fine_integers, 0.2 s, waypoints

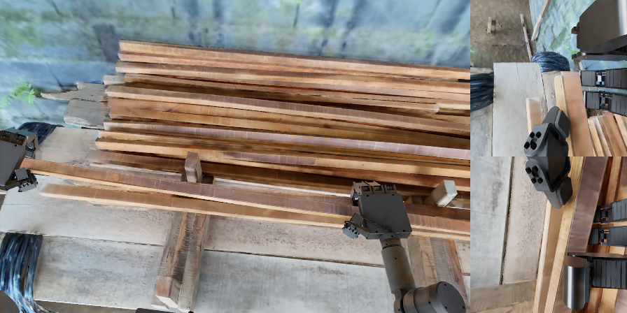R 425 -232 157, 8 14 -99, -91 41 -2, 25, tips -59 -78 124, -68 -113 134, -42 -127 131, -6 -90 63. L 422 636 263, 12 10 -99, 90 40 15, 27, tips -56 91 118, -62 128 121, -34 142 124, -11 105 32. Camera 48 53 1041, 51 6 -86, 12 -99 0
42451,-23192,15731,-16265,25150,1119,2546,-5893,-7803,12433,-6785,-11277,13441,-4245,-12724,13127,-563,-8976,6321,42182,63634,26259,16747,25899,2348,2727,-5571,9140,11763,-6157,12829,12144,-3443,14249,12370,-1116,10484,3213

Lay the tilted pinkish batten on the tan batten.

42474,-23233,16050,-16264,25149,1109,5741,-5878,-6286,13875,-7041,-11779,13733,-4699,-13681,13636,-555,-8995,6388,42158,63502,26280,16719,25846,2213,0,-5566,9135,11774,-6164,12847,12152,-3448,14262,12372,-1111,10483,3229
